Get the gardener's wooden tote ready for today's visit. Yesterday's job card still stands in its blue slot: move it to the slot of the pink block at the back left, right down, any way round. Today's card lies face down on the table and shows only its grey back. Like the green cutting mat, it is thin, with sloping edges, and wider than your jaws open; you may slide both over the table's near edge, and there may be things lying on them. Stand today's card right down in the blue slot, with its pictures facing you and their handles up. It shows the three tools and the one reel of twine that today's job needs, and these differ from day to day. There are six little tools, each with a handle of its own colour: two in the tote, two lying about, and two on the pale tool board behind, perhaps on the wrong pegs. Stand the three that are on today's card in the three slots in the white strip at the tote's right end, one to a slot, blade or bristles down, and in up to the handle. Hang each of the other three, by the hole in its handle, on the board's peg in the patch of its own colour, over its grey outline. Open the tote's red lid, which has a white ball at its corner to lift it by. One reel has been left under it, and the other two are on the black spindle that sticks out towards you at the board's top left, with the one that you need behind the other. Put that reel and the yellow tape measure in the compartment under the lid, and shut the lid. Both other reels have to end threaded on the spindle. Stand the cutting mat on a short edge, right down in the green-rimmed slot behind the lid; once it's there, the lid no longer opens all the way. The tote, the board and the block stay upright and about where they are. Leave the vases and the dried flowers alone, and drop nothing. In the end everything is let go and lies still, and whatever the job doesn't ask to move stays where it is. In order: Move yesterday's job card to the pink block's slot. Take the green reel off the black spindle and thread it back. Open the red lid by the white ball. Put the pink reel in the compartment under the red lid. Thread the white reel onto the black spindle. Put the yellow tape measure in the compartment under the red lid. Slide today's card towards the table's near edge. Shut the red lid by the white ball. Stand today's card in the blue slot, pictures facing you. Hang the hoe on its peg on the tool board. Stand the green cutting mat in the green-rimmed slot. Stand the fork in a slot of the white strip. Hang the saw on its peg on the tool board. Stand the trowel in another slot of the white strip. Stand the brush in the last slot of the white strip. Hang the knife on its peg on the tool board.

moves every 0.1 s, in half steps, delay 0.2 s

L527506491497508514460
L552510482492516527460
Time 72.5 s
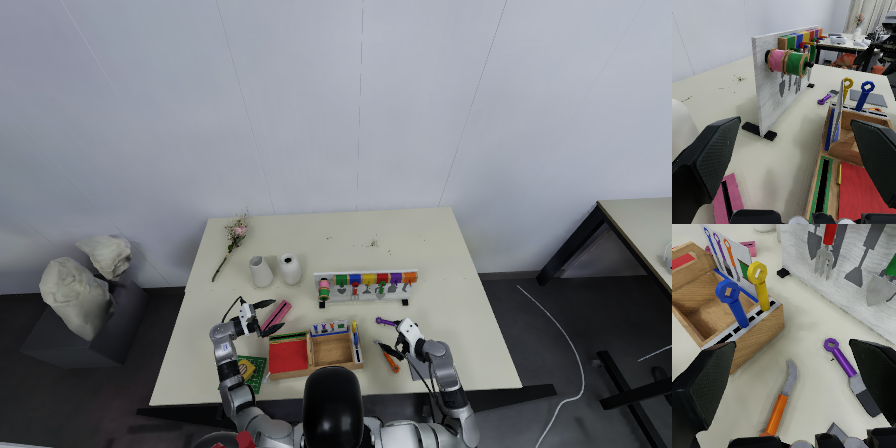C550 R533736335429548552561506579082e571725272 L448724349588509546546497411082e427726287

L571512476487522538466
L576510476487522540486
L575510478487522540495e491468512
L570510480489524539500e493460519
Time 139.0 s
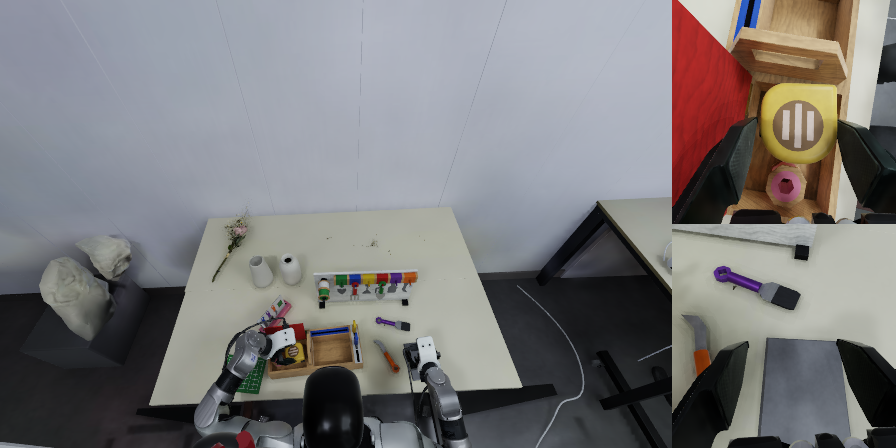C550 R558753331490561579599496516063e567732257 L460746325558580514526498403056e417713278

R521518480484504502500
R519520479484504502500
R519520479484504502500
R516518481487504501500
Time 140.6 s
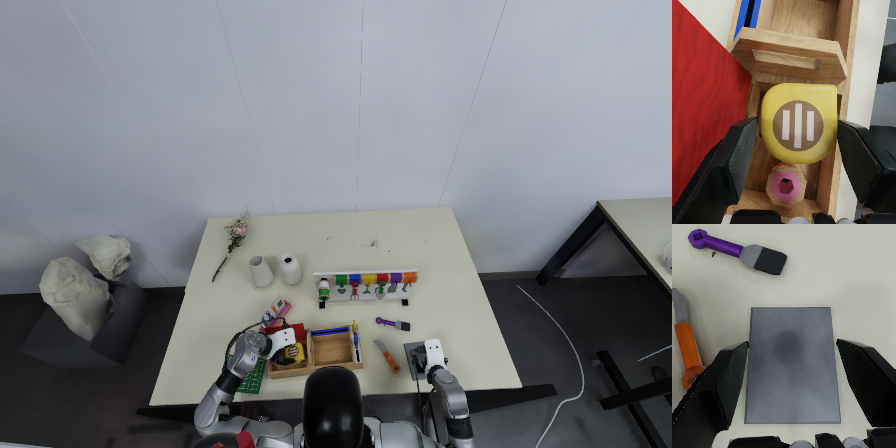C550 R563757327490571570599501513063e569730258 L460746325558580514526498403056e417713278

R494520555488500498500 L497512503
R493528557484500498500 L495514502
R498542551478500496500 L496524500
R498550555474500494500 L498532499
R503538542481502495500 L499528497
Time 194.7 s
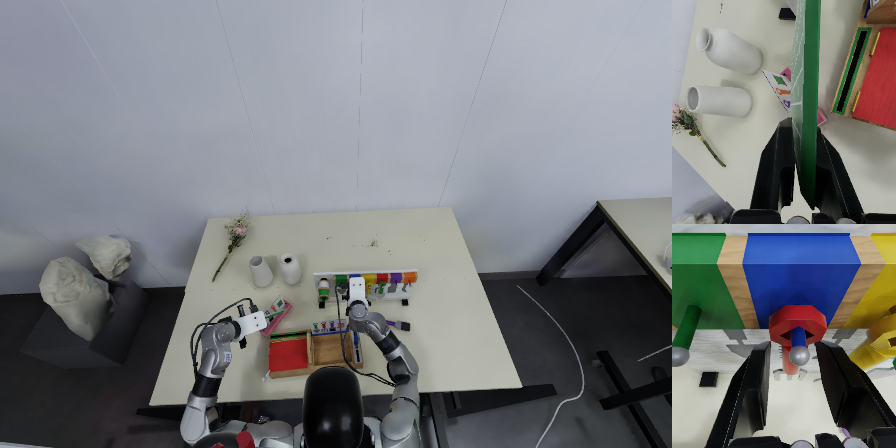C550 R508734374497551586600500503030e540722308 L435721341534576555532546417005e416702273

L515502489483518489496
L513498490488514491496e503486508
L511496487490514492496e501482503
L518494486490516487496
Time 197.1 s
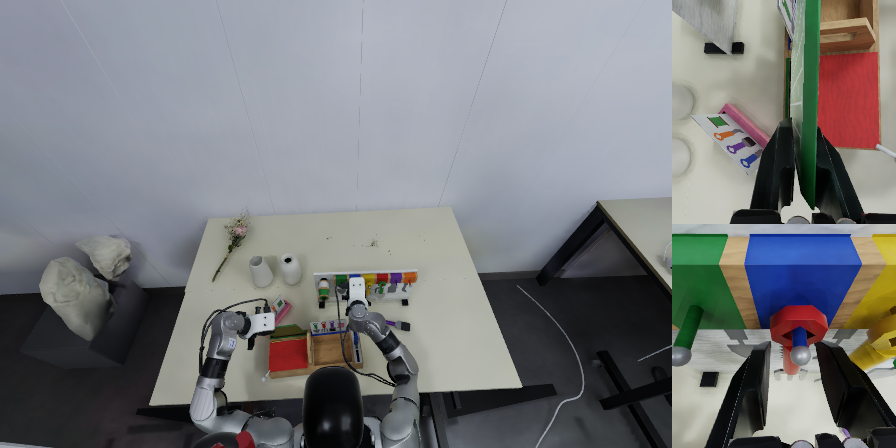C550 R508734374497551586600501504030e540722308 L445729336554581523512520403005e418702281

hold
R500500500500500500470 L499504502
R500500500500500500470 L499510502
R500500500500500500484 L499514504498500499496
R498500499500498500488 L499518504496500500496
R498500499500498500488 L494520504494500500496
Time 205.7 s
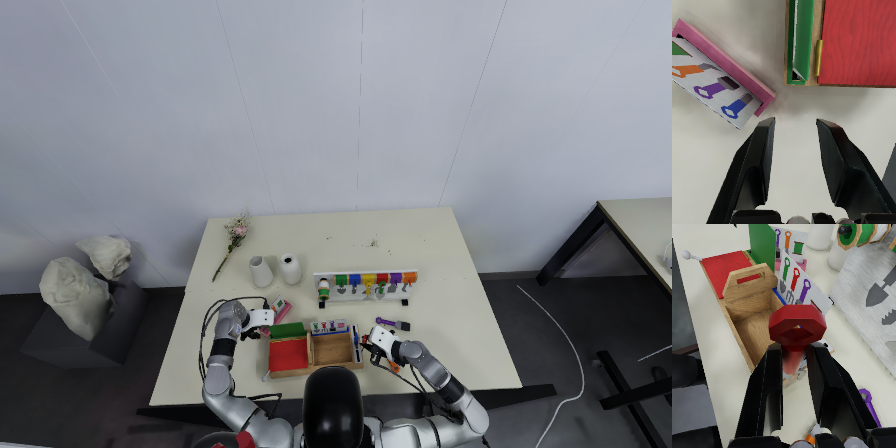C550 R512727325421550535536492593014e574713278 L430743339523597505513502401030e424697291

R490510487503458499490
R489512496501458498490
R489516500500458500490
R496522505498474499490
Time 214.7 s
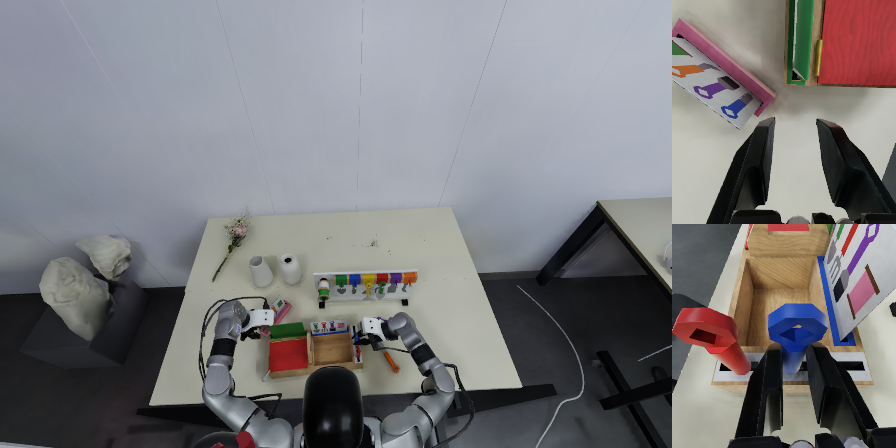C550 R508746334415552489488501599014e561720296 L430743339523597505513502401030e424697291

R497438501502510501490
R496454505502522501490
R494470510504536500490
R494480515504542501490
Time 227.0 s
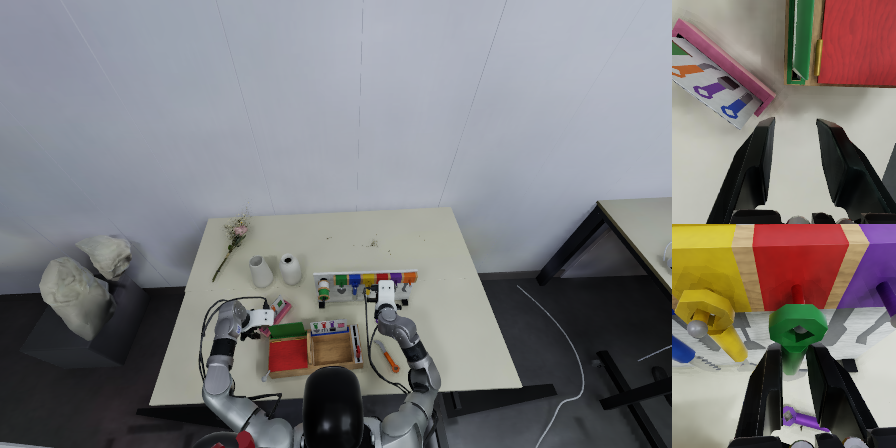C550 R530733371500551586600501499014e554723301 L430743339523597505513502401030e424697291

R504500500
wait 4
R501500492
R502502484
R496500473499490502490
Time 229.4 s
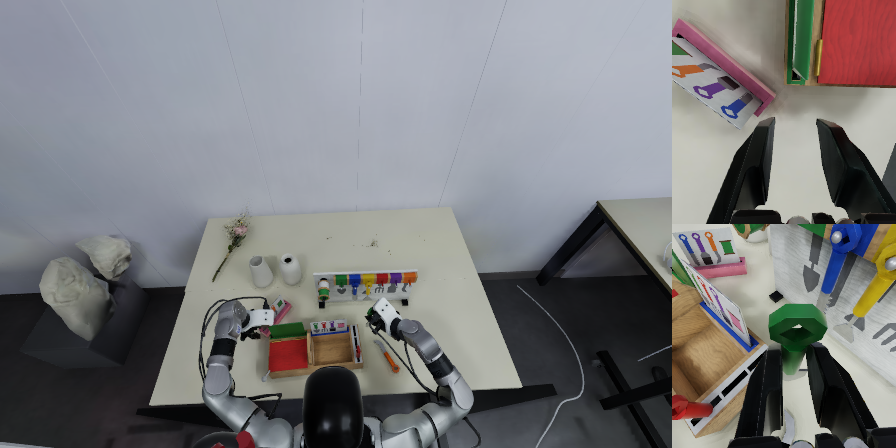C550 R518731348432552552561503579014e569714289 L430743339523597505513502401030e424697291

R480496473503456499490
R483498472503456499490
R483498472503456499490
R483498472501456498490
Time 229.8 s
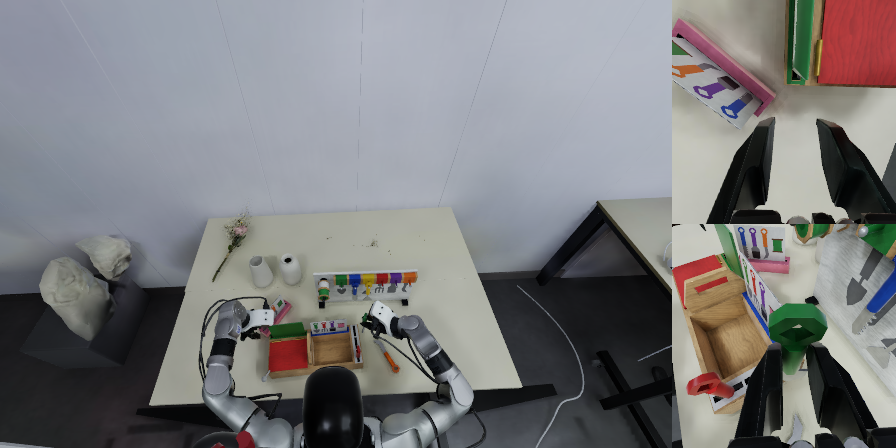C550 R513730342420551531537502593014e568712291 L430743339523597505513502401030e424697291

R483498472501456498490
R489500483501472498490
R491504484501476498490
R491504486501476498490
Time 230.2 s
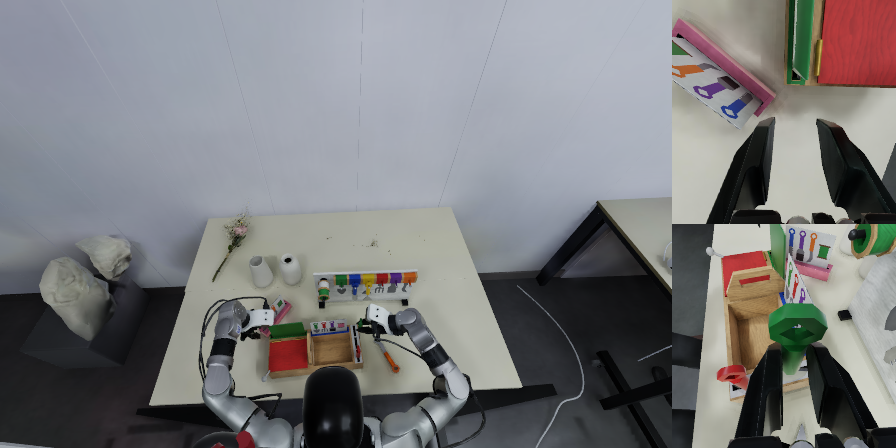C550 R510729337414551509511502599014e566712294 L430743339523597505513502401030e424697291

R490502487502476501490
R494508493500484500490
R499514497500492500490
R498514499
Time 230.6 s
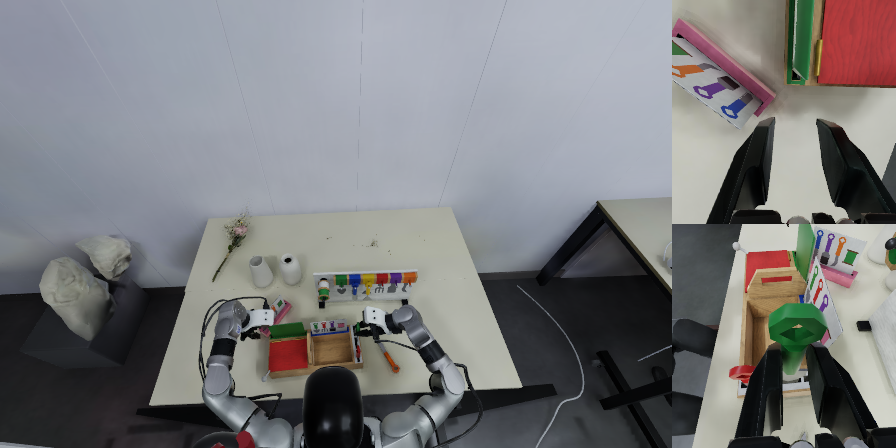C550 R508729334414551496497502600014e565712296 L430743339523597505513502401030e424697291

R497516501502496501490
R499514502
R499508502
R503504503
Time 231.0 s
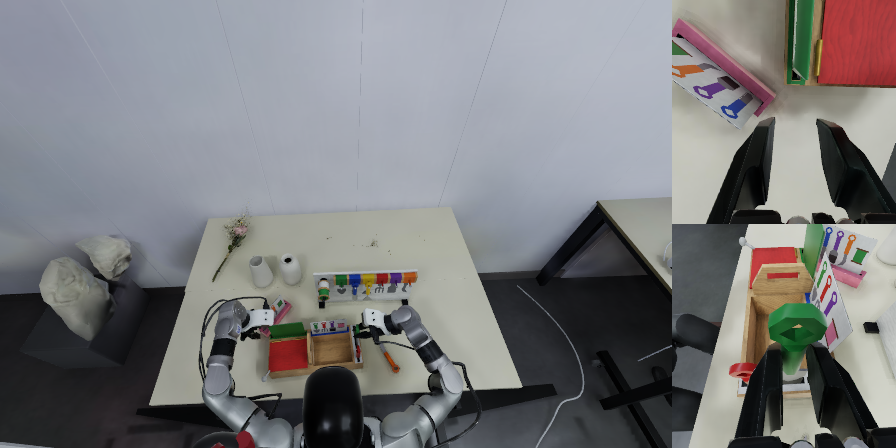C550 R508731334414551493493501600014e564713296 L430743339523597505513502401030e424697291

R501504503
R501504503
R501502503
hold
hold
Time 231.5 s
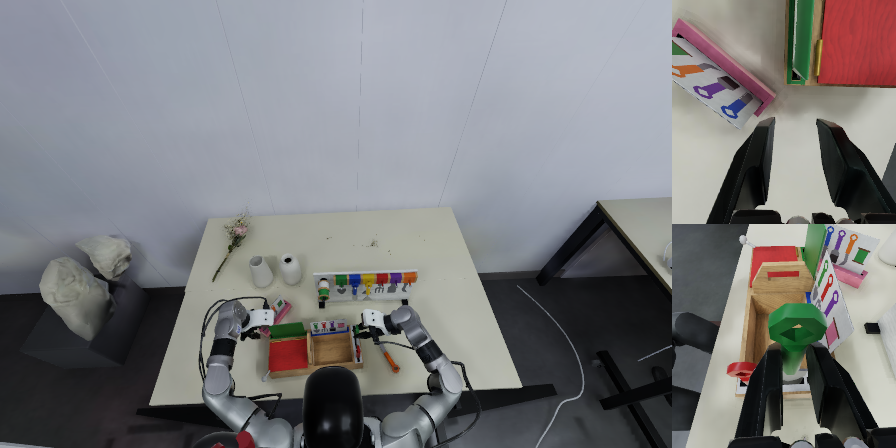C550 R508732334414551493492501600014e564714296 L430743339523597505513502401030e424697291

hold
R500504500
R500508500500498500490
R500510500
R502512501501496498490
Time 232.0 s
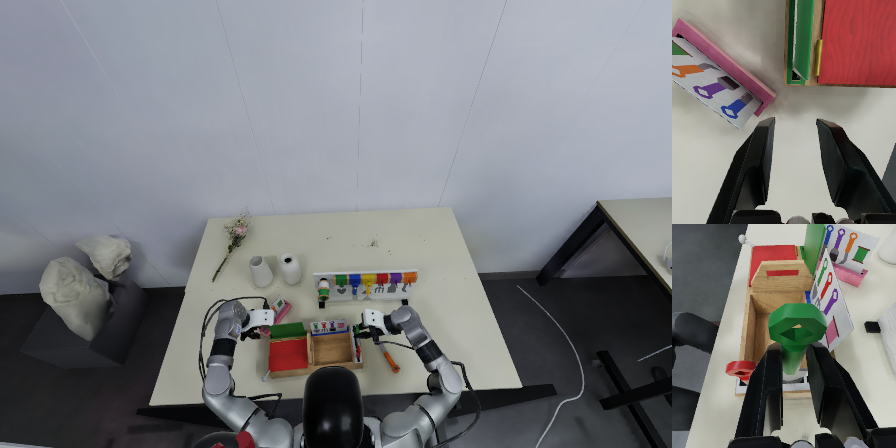C550 R508732334414551493493501600014e564714296 L430743339523597505513502401030e424697291

R500512500
R500512500500496500490
R498510499
R498512499
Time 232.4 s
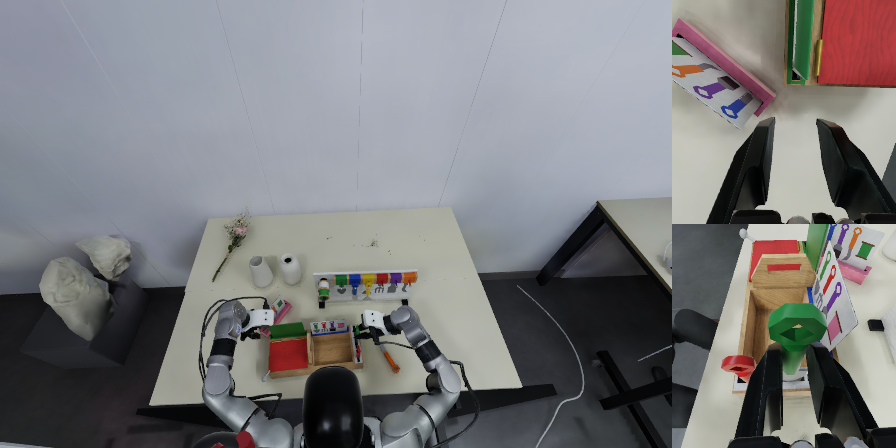C550 R508734334415551492491501600014e563715297 L430743339523597505513502401030e424697291

R498514499
R498514499
R500510500
R499504502
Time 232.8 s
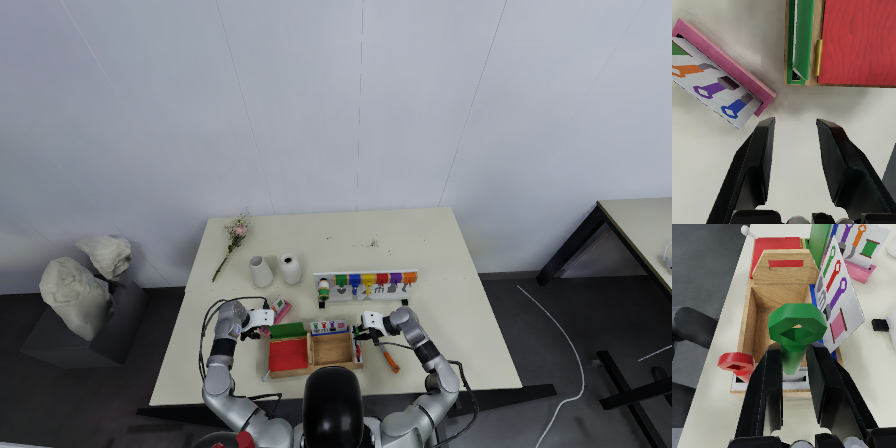C550 R508736334414551490490501599014e563716297 L430743339523597505513502401030e424697291

hold
hold
hold
hold
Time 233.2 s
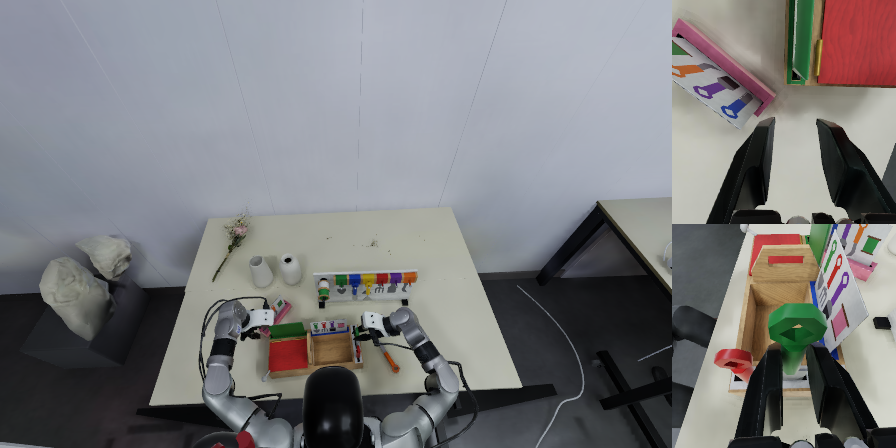C550 R508737334414551490490501599014e563716297 L430743339523597505513502401030e424697291

R498514499501496498490
R500528500501494498490
R500542500
R504548501
R502544501
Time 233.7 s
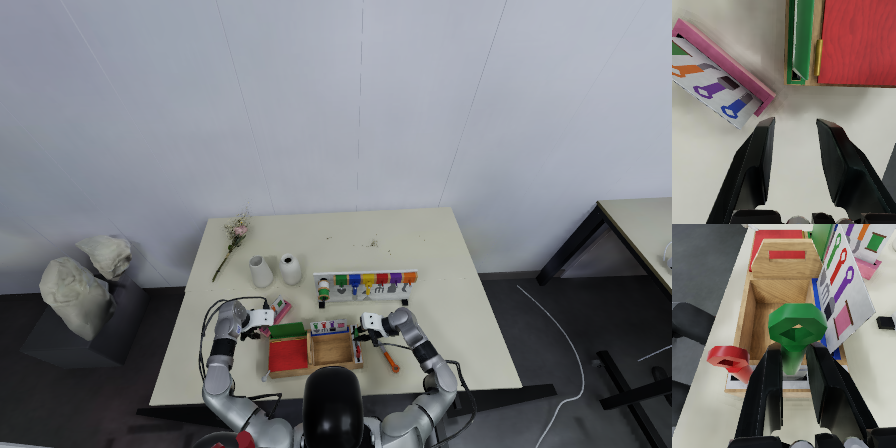C550 R507740334415551489488501599014e562718297 L430743339523597505513502401030e424697291

R502534501
R502520501
R502508501
R500502500500500500518
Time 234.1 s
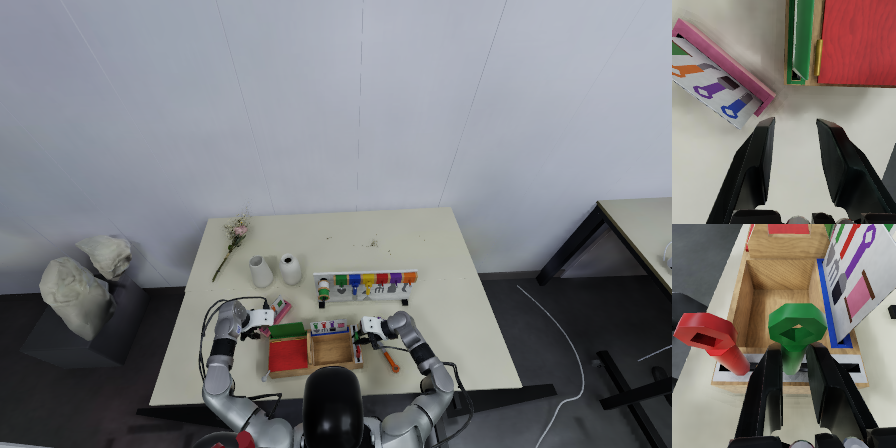C550 R508747334415552488487501599014e561721297 L430743339523597505513502401030e424697291

R501502498500500500517
R501502498500500500513
hold
hold
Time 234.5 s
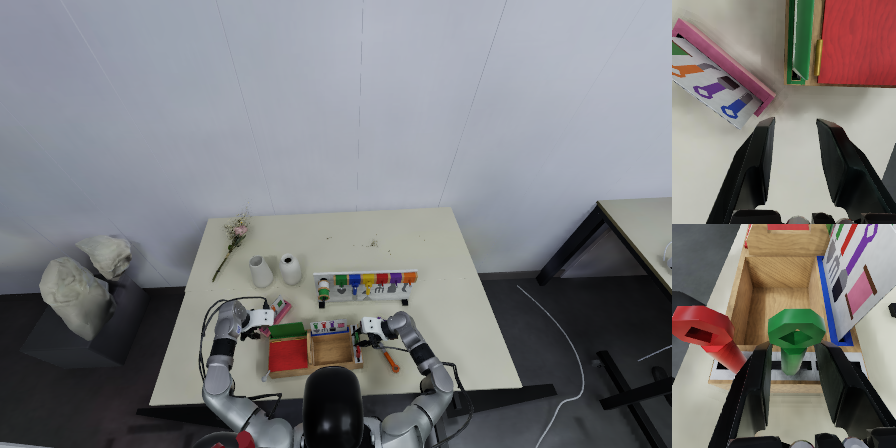C550 R508748334415552489487501599028e561721297 L430743339523597505513502401030e424697291

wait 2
R525498503501500496500
R550496509500502494500
R557502518501508481500
R546506524503512471500
R536510529503514460500
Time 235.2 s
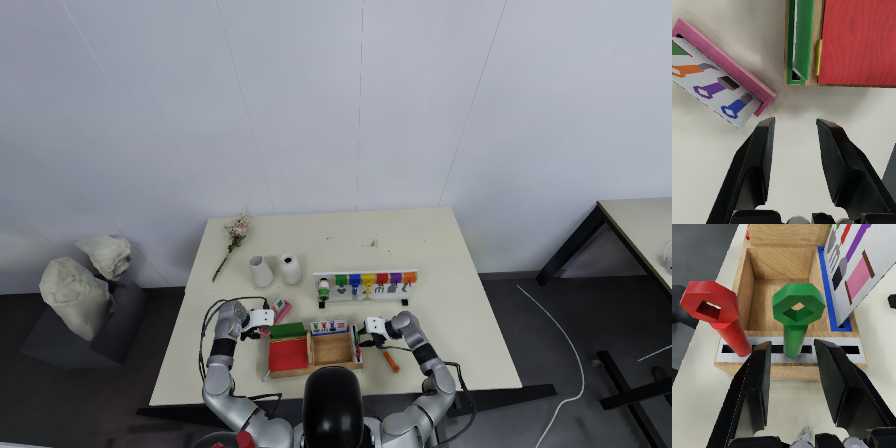C550 R512748335417555489488501599029e562719296 L430743339523597505513502401030e424697291

R533516530502516456500
R533518530502516456500
R536520529502518456500
R537518532503518454500
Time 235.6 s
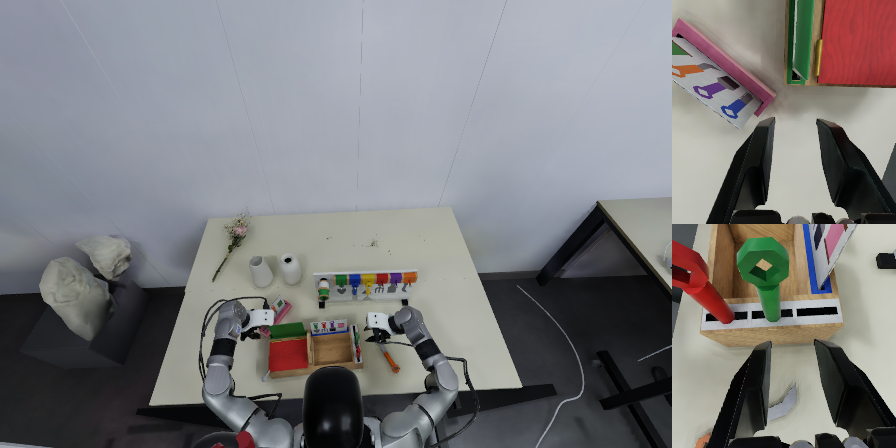C550 R518749339430571496495501600029e562715298 L430743339523597505513502401030e424697291

R537518532503518454500
R537518532503518454500
R536520529503518454500
R537518532503520454500
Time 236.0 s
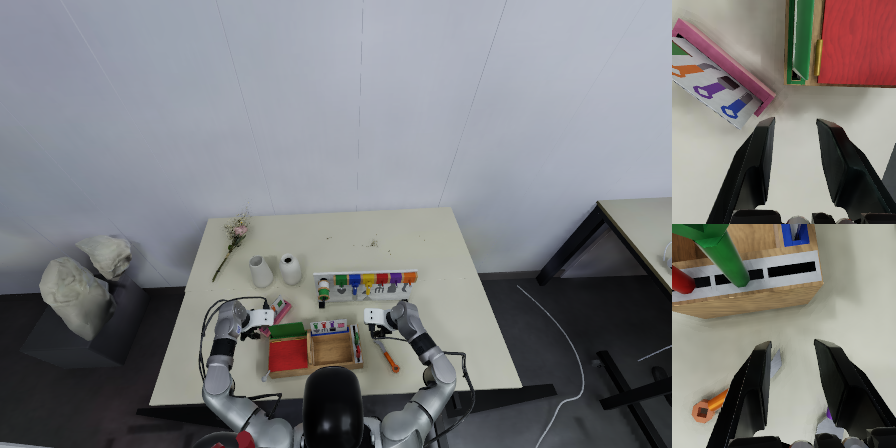C550 R523751344451587503505499600029e560711301 L430743339523597505513502401030e424697291

R539518532503520454500
R541516533504520452500
R543516532504520452500
R532508523504514467500
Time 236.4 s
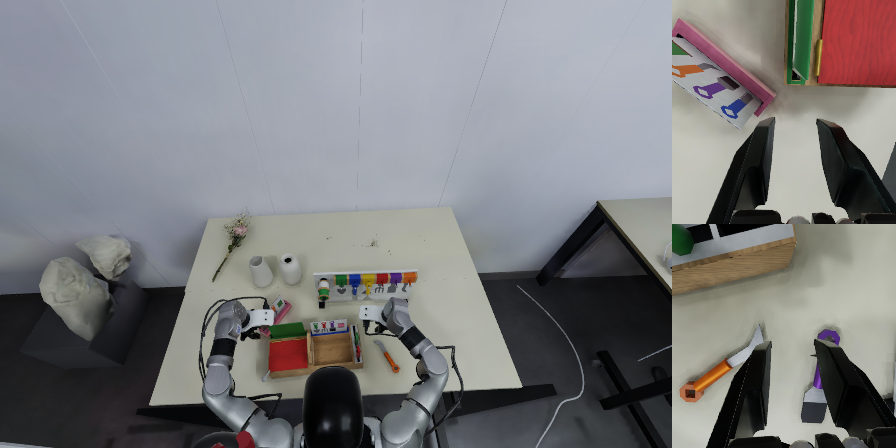C550 R528754349476597508513495599029e555708305 L430743339523597505513502401030e424697291

R533506521503514471500
R530504522505512472500
R527502525505512470500
R523500518504510478500
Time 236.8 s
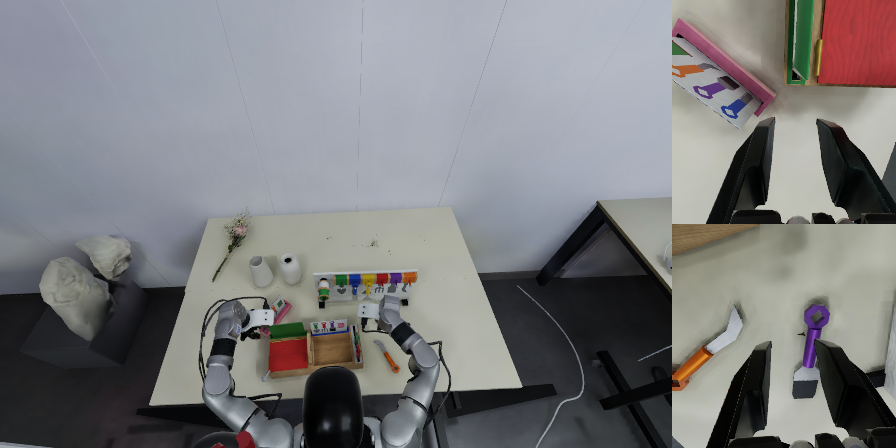C550 R532756352496599510518491598029e550707308 L430743339523597505513502401030e424697291

R520498514503508482500
R519496516503508482500
R519496518503508480500
R522496519506510479500
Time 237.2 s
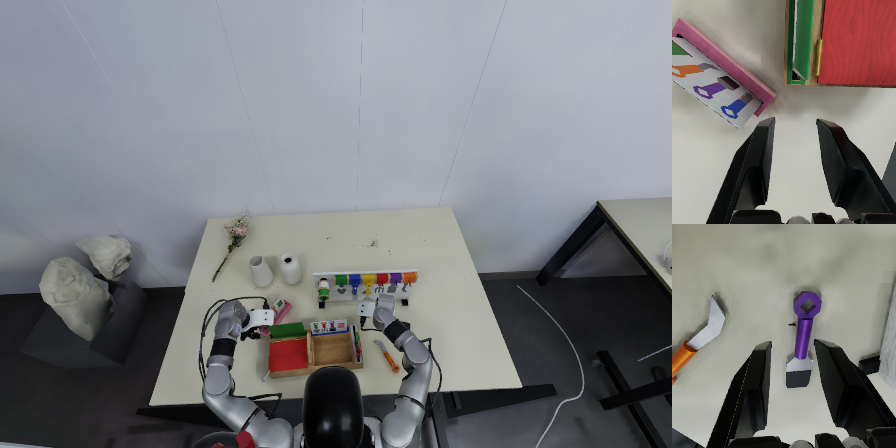C550 R534758354508599510521489597029e545708310 L430743339523597505513502401030e424697291

R525496518506508479500
R518494515504506484500e478488507
R515492512504504489500e487488506
R507494505
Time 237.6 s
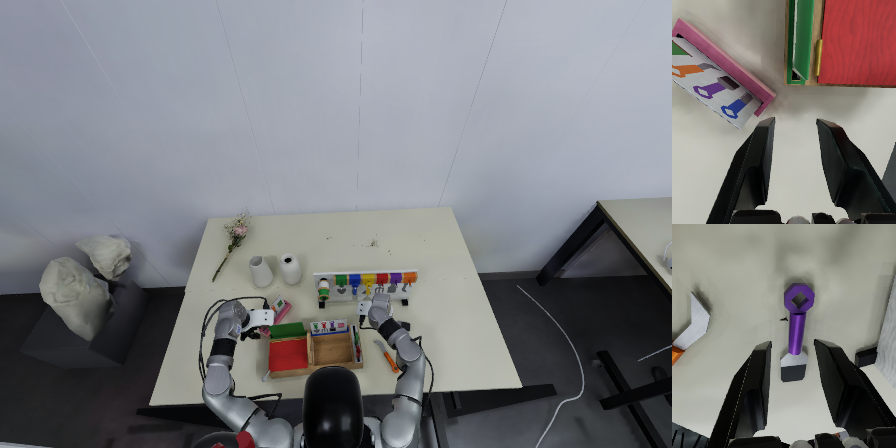C550 R536759356518598510523485596029e541708312 L430743339523597505513502401030e424697291

R503496503
R503494503
R502492505
R502492505
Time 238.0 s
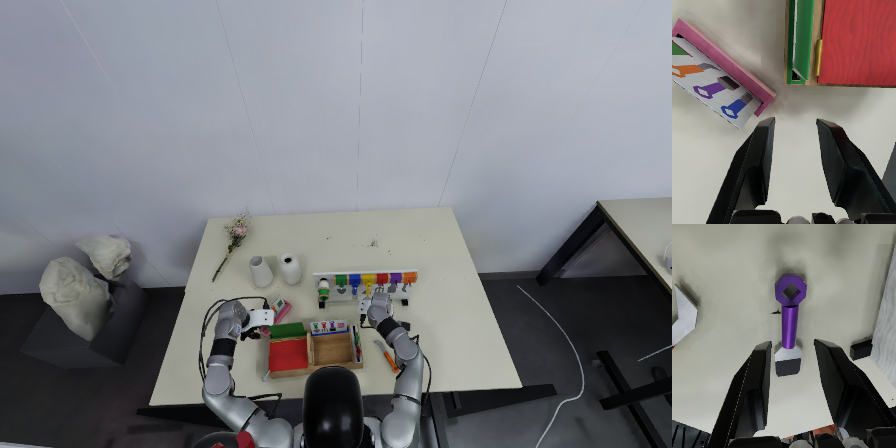C550 R537758357521597511523484596029e540707312 L430743339523597505513502401030e424697291

R503496503
hold
hold
R504518501
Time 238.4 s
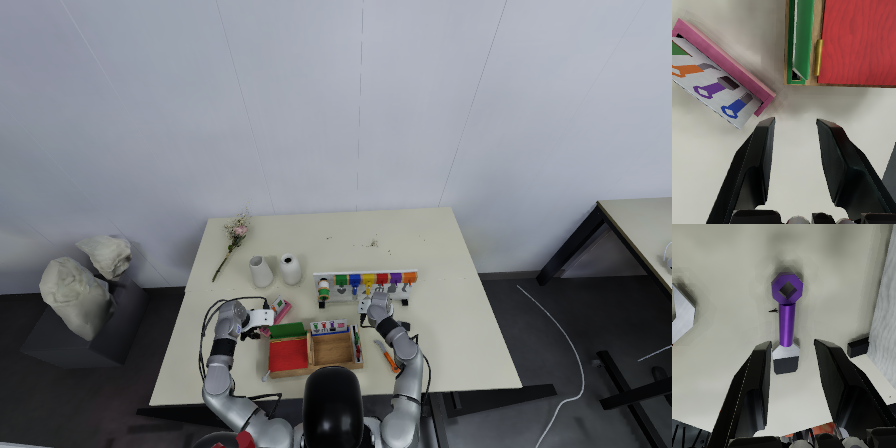C550 R537758357522597512524483596029e540707312 L430743339523597505513502401030e424697291

R508536501
R511548500499500502500
R509548499
R506534500
R503524499
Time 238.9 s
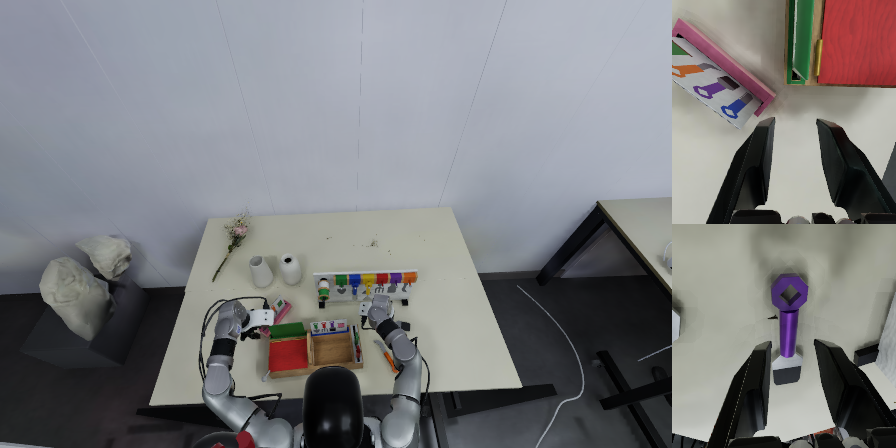C550 R539763357522597512524483596029e539709312 L430743339523597505513502401030e424697291

R503514499
R501510498
R501506496499500502471
R501506496499502502471
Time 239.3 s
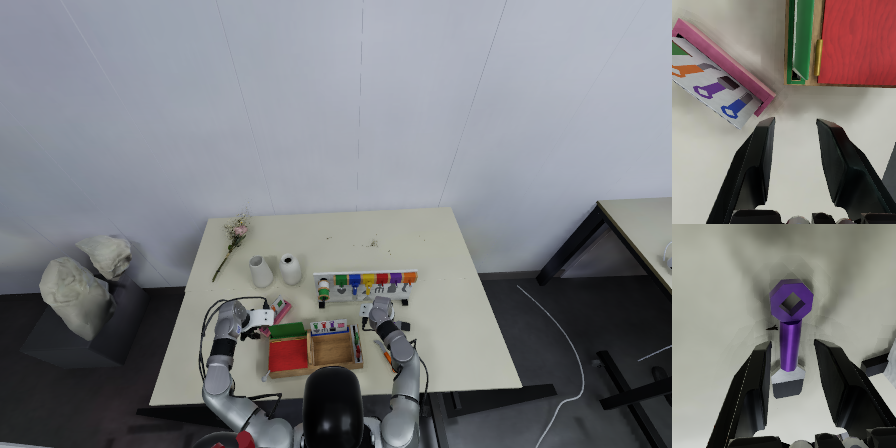C550 R539766358521597513523482596029e538712312 L430743339523597505513502401030e424697291

R501506496497502501484
R501506496497502501487
R500506496497500501487
R500506496497498501487
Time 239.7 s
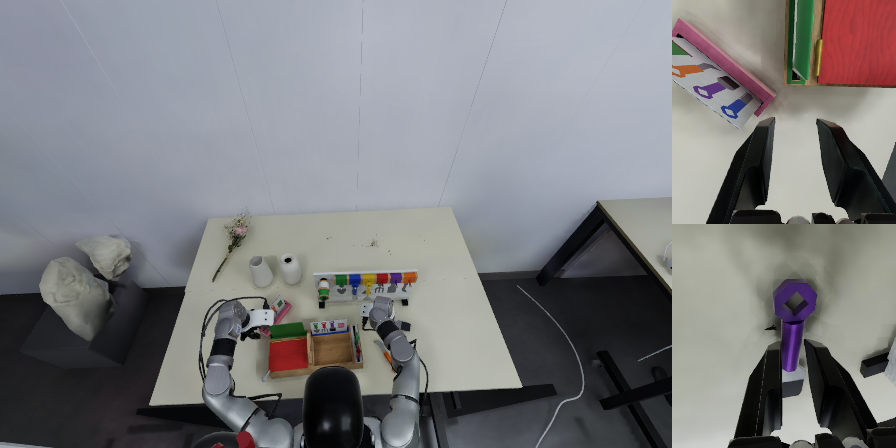C550 R539766358521597513525482595014e538712312 L430743339523597505513502401030e424697291

R502488494
R502468494
R501452496
R498442506
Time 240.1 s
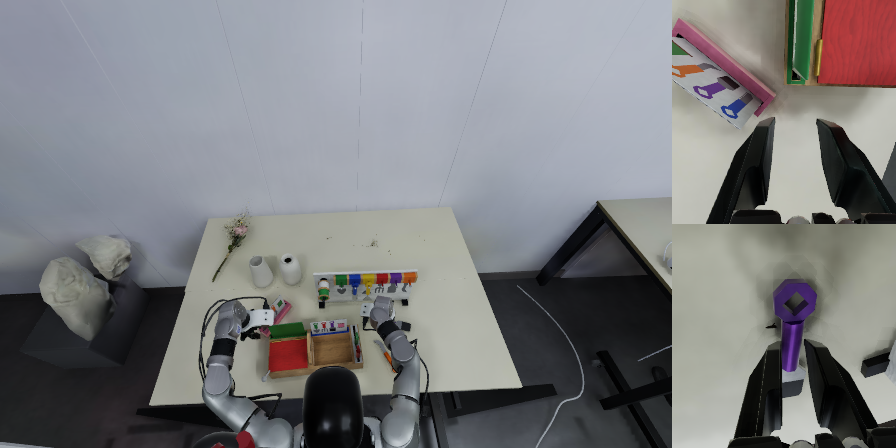C550 R540766357520597511524484596014e539711312 L430743339523597505513502401030e424697291

R498458506
R500478504
R500488504
R502488507
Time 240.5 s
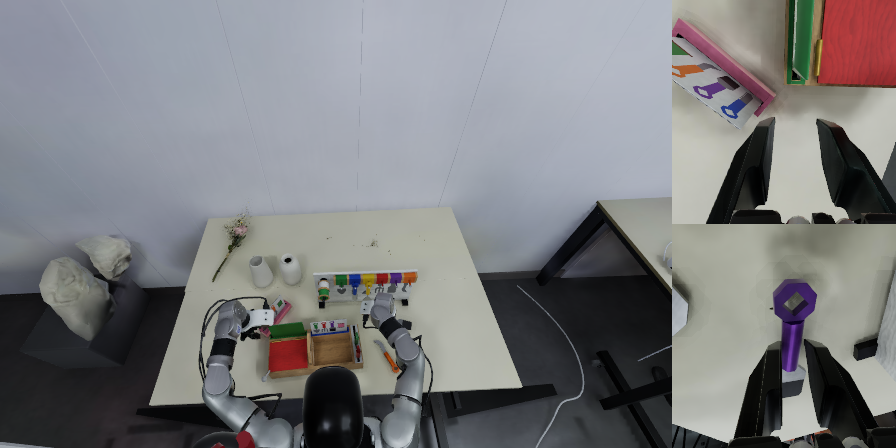C550 R539760357520598510524485596014e541707312 L430743339523597505513502401030e424697291

R502488507
R502488507
R500490506
R500494504
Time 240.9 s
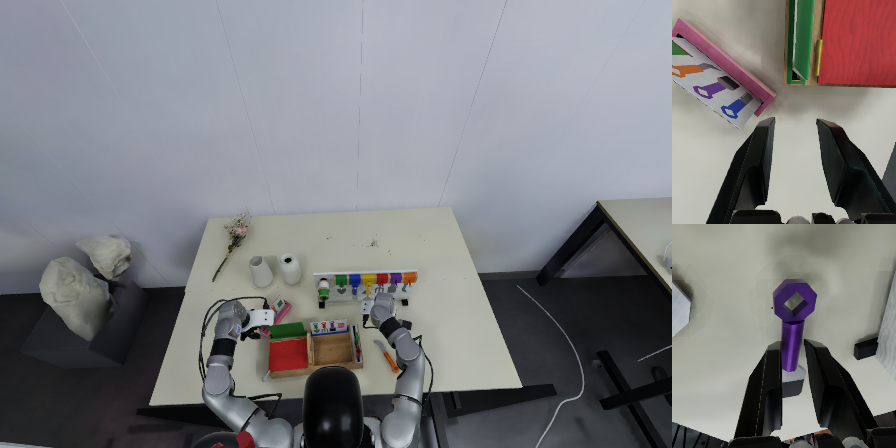C550 R539759357520598510524485596014e541707312 L430743339523597505513502401030e424697291

R501496503
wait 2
R489488496503496514490
R478478491505492532490
R463472486506488545490
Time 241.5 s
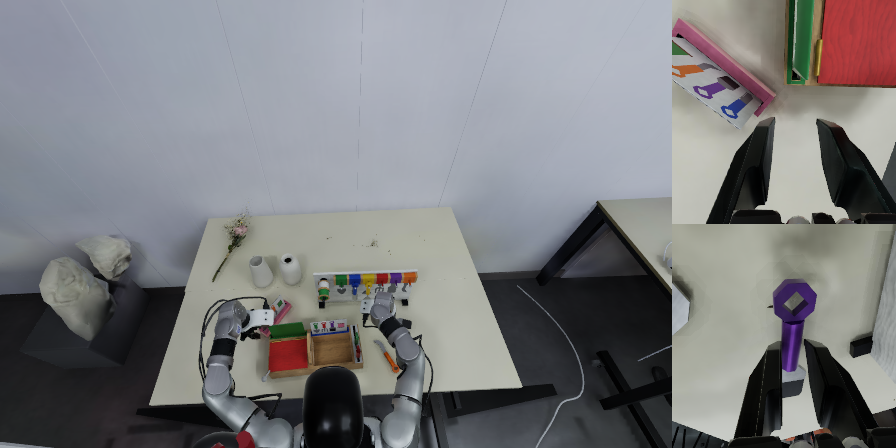C550 R539758357519597511524484596014e542706311 L430743339523597505513502401030e424697291

R449474482505486549490
R444470483504484551490
R446466484506484552490
R448464484506484552490
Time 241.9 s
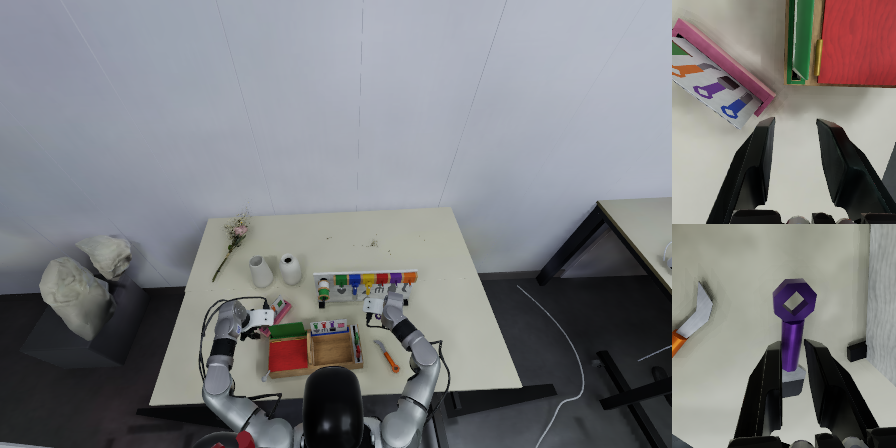C550 R537753355498599516524485596014e551704308 L430743339523597505513502401030e424697291

R448462484506484552490
R447460486508484552490
R452458486508484552490
R450454485508484552490
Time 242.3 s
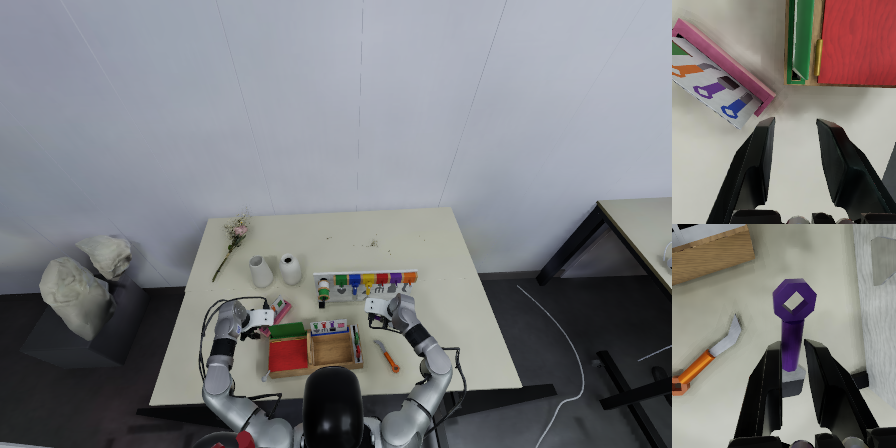C550 R531748353470594517520489597014e558704304 L430743339523597505513502401030e424697291

R449452487509484553490
R452452486509486553490
R455450485509486553490
R455448485509486553490
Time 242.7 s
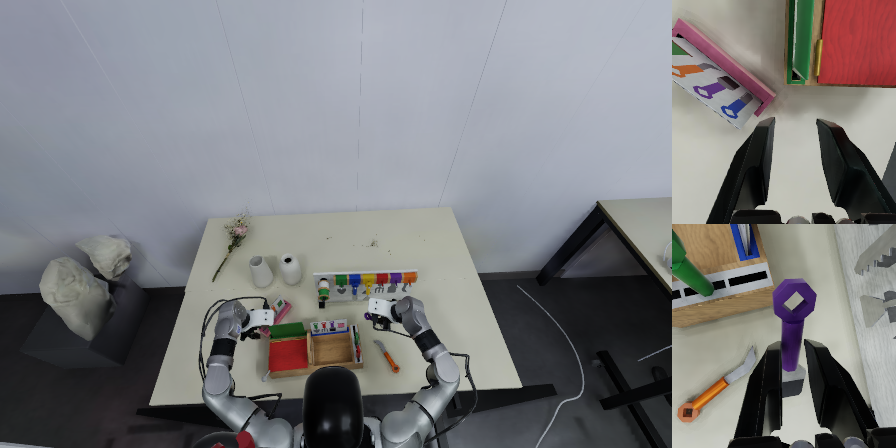C550 R525743350444581517515490598014e562707300 L430743339523597505513502401030e424697291

R457448483509486553490
R459448484509486553490
R462450483509486553490
R462450483509486555490
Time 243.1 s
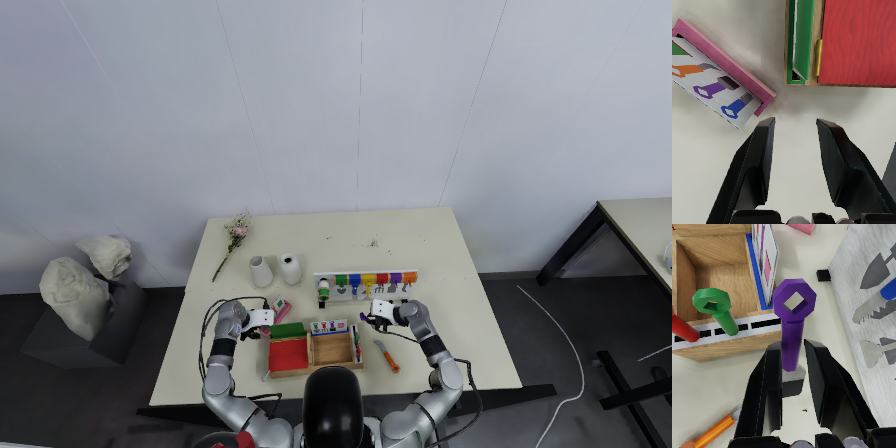C550 R519737348423563515511490599014e564710297 L430743339523597505513502401030e424697291

R464450482509488555490
R467452481509488553490
R467454479509488553490
R480470486507492537490
